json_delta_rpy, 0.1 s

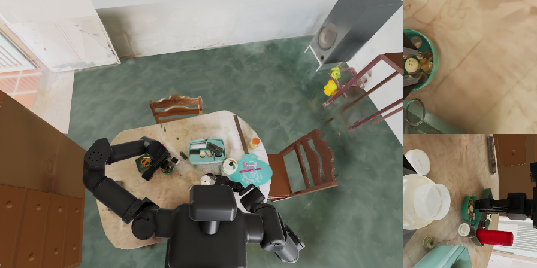R 234 9 41, 19 92 -34, 98 -20 0, 55. L 303 264 42, -1 0 -100, 51 86 -1, 27. Camera 17 40 1204, 41 1 -91, 5 -100 2

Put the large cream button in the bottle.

{"right": {"grip": 0.14}, "left": {"position": {"x": -0.1, "y": -0.6, "z": -1.6}, "grip": 0.25}}
